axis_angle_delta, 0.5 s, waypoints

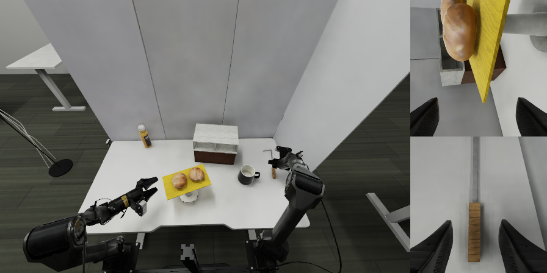R 419 -493 83, 45 -10 -89, -22 -98 1, 42. L 248 181 186, 66 -70 -27, -18 19 -96, 70. Camera -106 -50 901, 68 -1 -73, -1 -100 0

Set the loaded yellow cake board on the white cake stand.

done
